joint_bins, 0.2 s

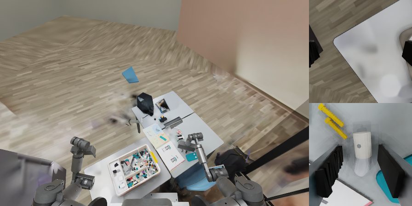R joints 131 -74 -93 -57 8 99 26, 534 -344 17, 0 0 -100, -27 -96 0, 38. L joints 55 72 -86 -106 -14 142 -22, 419 539 212, 1 0 -100, 2 -100 0, 96. Camera -51 -19 1431, 66 -1 -75, -1 -100 1

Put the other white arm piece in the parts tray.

128 128 128 128 128 128 128 102 128 128 128 128 128 128 128 255
